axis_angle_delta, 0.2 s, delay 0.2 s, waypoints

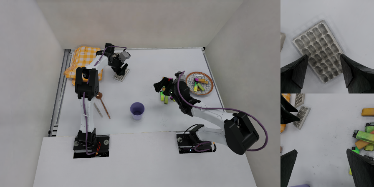R 311 -122 133, 87 35 -34, 11 -82 -56, 94. L 505 139 38, 30 -54 -78, -86 -52 3, 66. Camera -153 38 917, 47 -3 -88, -4 -100 2

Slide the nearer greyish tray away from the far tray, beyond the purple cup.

right position: 0.0 0.0 0.0
left position: 0.1 0.1 -1.9; rotation: 0.15 -0.56 0.82 1.9; gripper: 6.5
